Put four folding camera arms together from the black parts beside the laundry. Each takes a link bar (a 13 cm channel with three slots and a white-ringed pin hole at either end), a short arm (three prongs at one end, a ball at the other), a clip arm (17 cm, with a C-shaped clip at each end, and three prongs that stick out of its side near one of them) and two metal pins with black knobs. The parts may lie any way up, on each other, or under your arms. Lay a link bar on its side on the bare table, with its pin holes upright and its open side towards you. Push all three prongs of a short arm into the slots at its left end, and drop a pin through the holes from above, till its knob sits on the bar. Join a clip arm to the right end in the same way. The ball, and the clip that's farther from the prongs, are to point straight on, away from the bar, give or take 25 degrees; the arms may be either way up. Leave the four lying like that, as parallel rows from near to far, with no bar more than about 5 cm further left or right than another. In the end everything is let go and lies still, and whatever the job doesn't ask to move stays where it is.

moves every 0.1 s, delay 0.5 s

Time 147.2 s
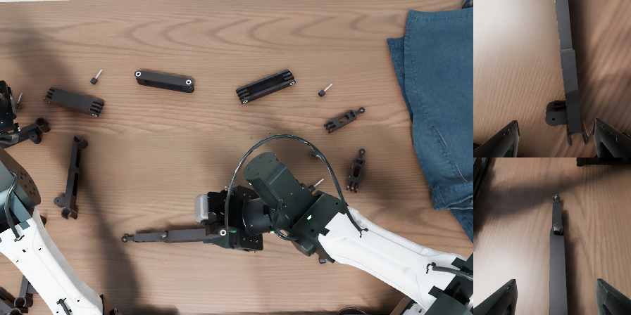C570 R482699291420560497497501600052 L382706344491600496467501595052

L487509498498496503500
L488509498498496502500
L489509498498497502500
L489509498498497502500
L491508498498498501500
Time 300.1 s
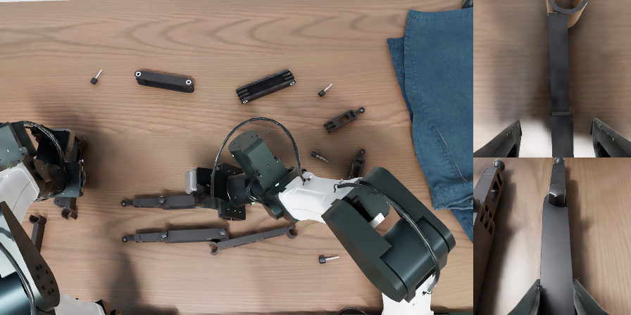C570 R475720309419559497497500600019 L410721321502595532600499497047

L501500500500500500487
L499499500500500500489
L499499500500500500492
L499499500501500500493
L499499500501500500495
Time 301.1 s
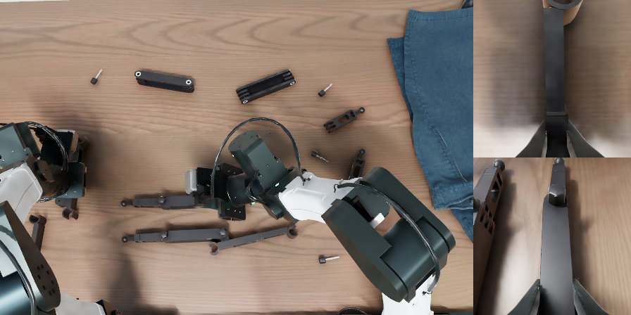C570 R475720309419559497497500600019 L411721321503595532600498497011

R499479505503499504500 L511447512509506504490
R498472505503499504500 L524453509507510503490
R497465505505499505500 L531461508507513503490
R495457508507499507500 L534468505506515502490
R495449510508499508500 L537473500504516501490
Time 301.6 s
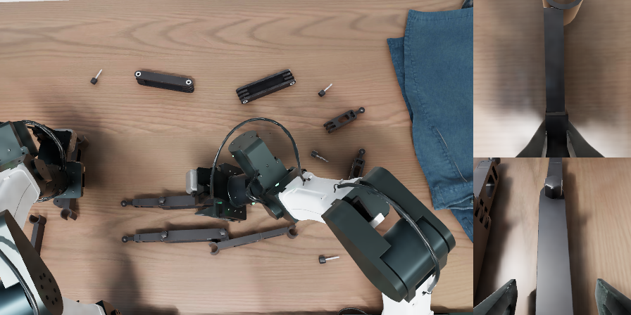C570 R476721309421561498498500600052 L411717320503595532600498497011

R496446510508499508500 L539477497502517501490
R495443511509499509500 L539480496502518500490
R505446511508500507500 L540486495501518500490
R516452510507502503500 L541491494501519500490
R522457510507502502500 L540495493500518499490
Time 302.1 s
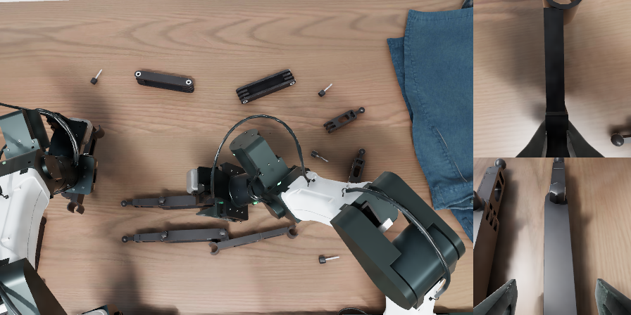C570 R477718308421562498498501600052 L423705320506594535599500483011

R527466512509502499500 L540497491499518499490
R532477514511502496500 L541499490499518499490
R532483515512502494500 L539499491500517499490
R535488515512501492500 L538498491500516499490
R538492514511501490500 L539497491500517499490
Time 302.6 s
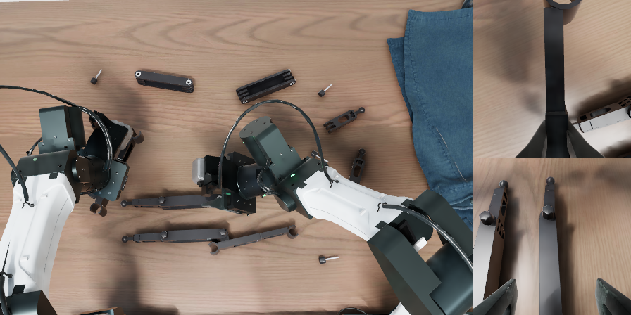C570 R482706310421562502501499600052 L439702317513595530592499461011

R537492515511500491500 L538497492501516499490
R537490516511499491500 L539497493501516499490
R538488516510498490500 L540497494501516499490
R535486518511498491500 L538497496501515499490
R535483521511497492500 L539496498501515499490
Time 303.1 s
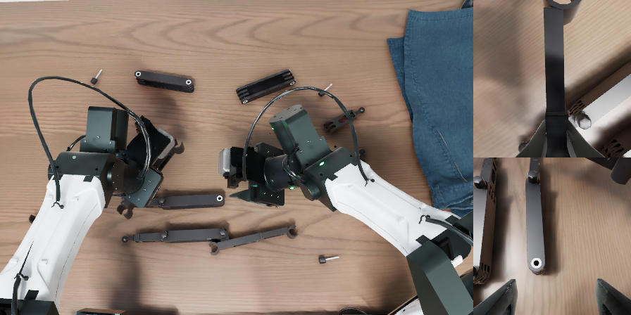C570 R496704314429570507505495600052 L455702314520595524581498441011

R537484519510496491500 L542493501502516499490
R536485519509495491500 L542490503503515498490
R537486518509494491500 L541493501502515498490
R538488518507493492500 L541495499502515498490
R537491517506493492500 L540497498501515499490
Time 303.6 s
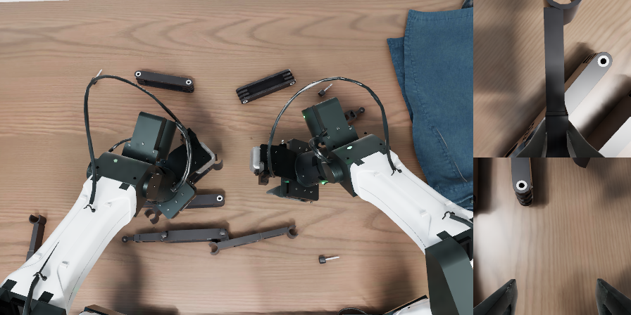C570 R514707316442581508506494600052 L470704309524596517566497425011

R538494517504492492500 L541502498501516499490
R540495515502492492500 L542507499501517498490
R539495515502492492500 L540510498501516498490
R533495511503490493500 L539512497500516498490
R526496506502489495500 L537512498501515498490
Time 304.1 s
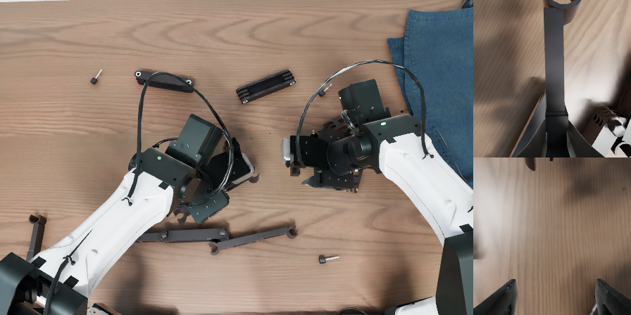C570 R530705320453588508503493600052 L485704306526596511549497413011

R521496504501489496500 L534512499501514498490
R514496505502492497500 L525506500501510497490
R514495505502492497500 L518506503502508497490
R515495503501493498500 L514506505502506496490
R517496503500493498500 L512508504502505497490
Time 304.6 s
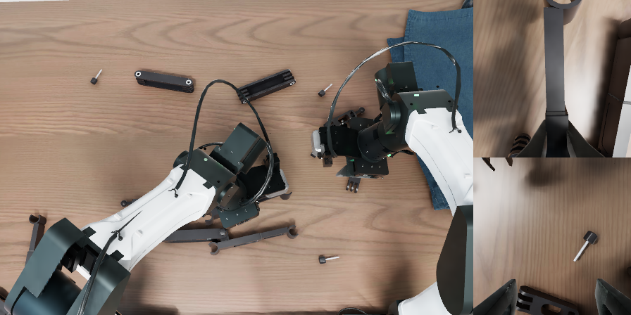C570 R546705323461592501495497600052 L499711303526597504532495405011

R515496504501493498500 L509509501501505498490
R511496504502494498500 L507508499500504498490
R507496505502496499500 L505509498500504499490
R504496505502498499500 L505510498500503498490
R503496505 L505510499500503498490
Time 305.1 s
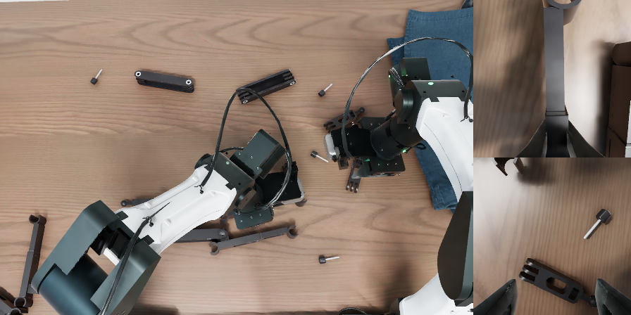C570 R552705322465594495486501599052 L506717304527596503523497403011

R502495505 L504510499500503499490
R502495505 L503508498499503499490
R502495505 L502505497499503499490
R501496504 L502504496499503499490
R501497502 L502503497
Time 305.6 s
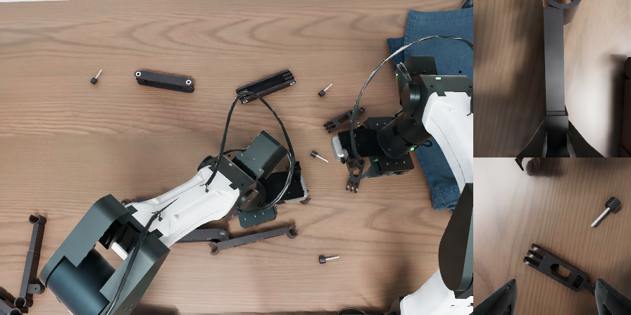C570 R555705322467594492482502598052 L508719305530595506522499402011

R500498501 L502502497
L502502497
L502502497
L501502498
L500502498
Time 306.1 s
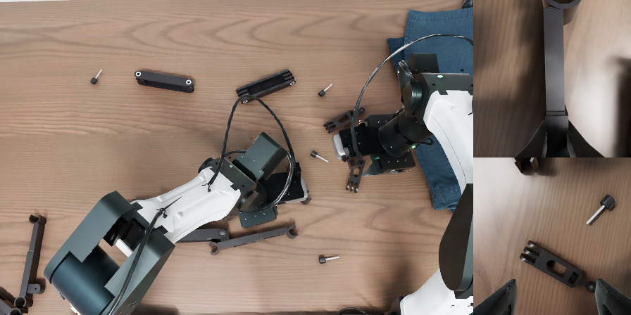C570 R555705323467594493481501598052 L508721306530595506521499402011

hold
hold
hold
L499501499499500501534
L499501499499500501534
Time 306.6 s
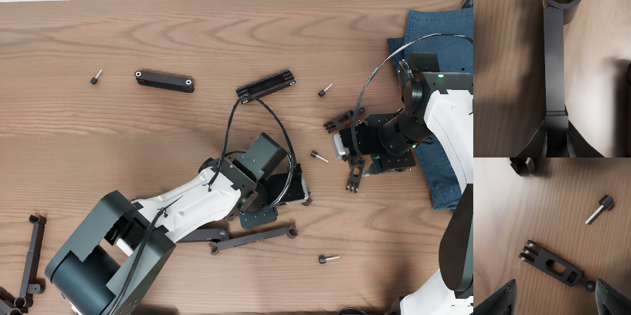C570 R555704323467594493481501598052 L509721305531595505519498402011

L500500500500500501522
hold
L500498501
L500498502
L500498502
L501498502
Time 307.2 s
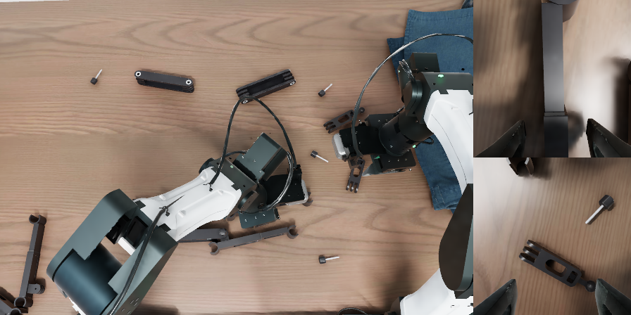C570 R555704323467594493481501598052 L509722305531595504519498402043

L502491504502499499500
L502484505502499498500
L504477507503499497500
L507469510505499496500
L509457515507499494500
L509450517508499493500
R487499494501497500500 L497453519506497493500
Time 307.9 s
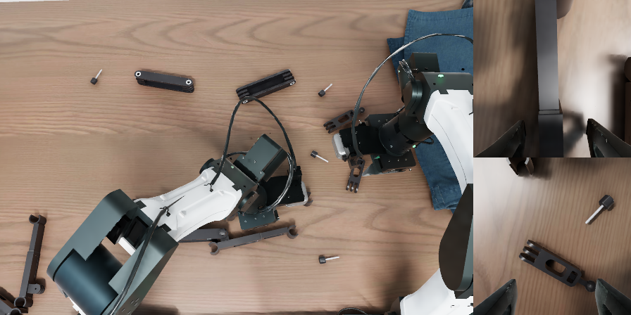C570 R555704323467594493481501598052 L508722304530595503519497402043

R473497487502494500500 L484459521504496495500
R465496482502493500500 L476465521502495496500
R462499478501496499500 L472475515498499494508
R464504481 L469482507495504492508
R466508481 L468487502494507490500
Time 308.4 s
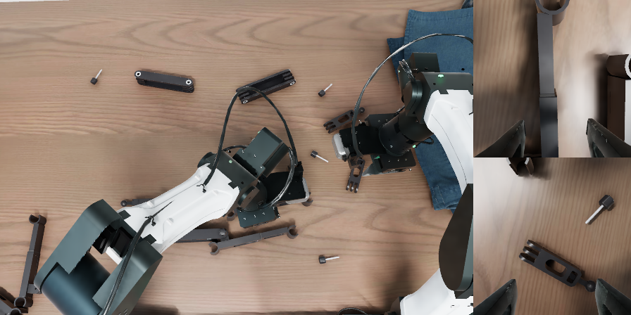C570 R555704323467594493481501598052 L508714304530595503519497402043

R465509480498502499500 L470490500495509487500
R463509479498503498500 L471493497496510483500
R467507480498503498500 L476495495497510484500
R468507480498504499500 L478495495499509482500
R466507481499505499500 L479494496502509480500
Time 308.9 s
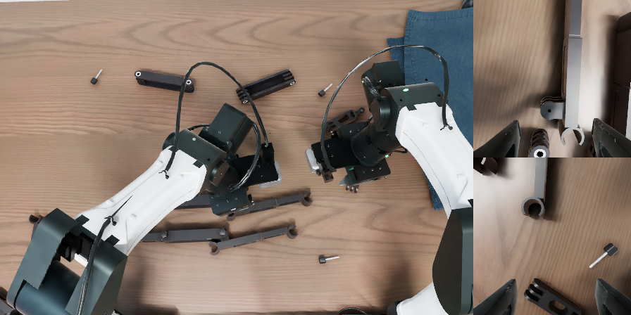C570 R542704318469595493473499596052 L494707308530595497524490403051

R470506481499504499500 L481494496502507481500
R468506483498507500500 L483493497504506481500
R468505487499510501500 L485493498505505481500
R467505487499510501500 L484494498505504482500
R480506487497509500500 L492495498505503486500
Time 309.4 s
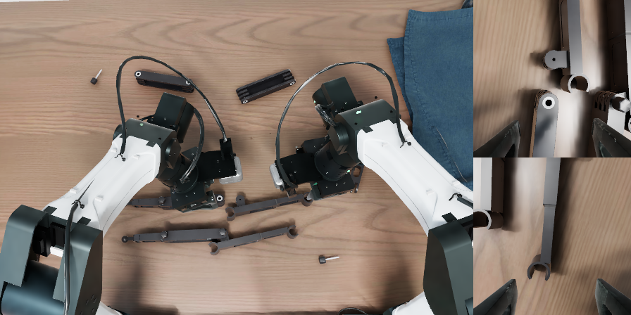C570 R525707312470595492472500596052 L479708308546588487514479403051

R493506490497507499500 L492499498505502486500
R500506493498505499500 L490502497505501485500
R501506494 L487503498505500485500
R501506493 L491502498504501487500
R501505494 L494500500507501488500
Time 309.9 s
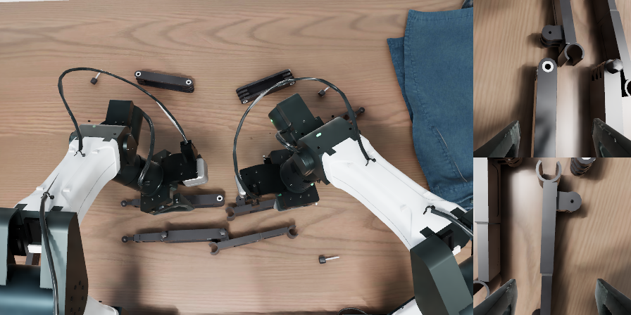C570 R512707309468594494477498597052 L471707308559580488508480402051

R500503495 L495500502509501488500
R499500497 L495499502510501488500
R499499499 L495499504510501488500
L495499504511501489500
L494500505511500489500
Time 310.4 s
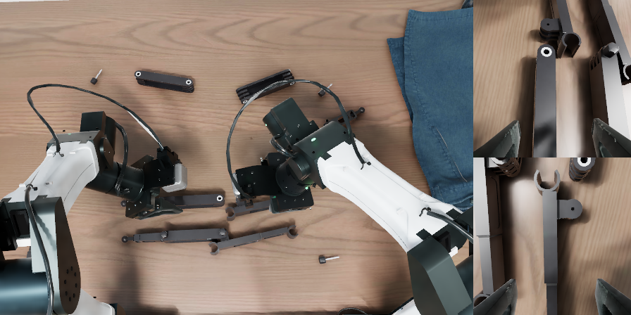C570 R512708307468595494482500598052 L466709307569572491505483402051

L497499503508500491500
L499498502506500493500
L501498502504499495500
L501498501502499496500
L500498501501498496500
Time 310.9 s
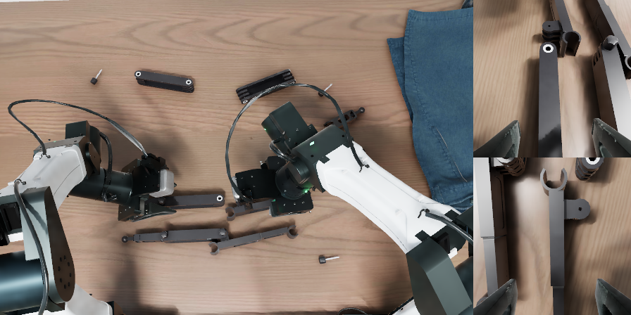C570 R511709306468595494482501598052 L463710307577564497502493400051

L500498502501498497500
L500499501501498497500
hold
hold
hold
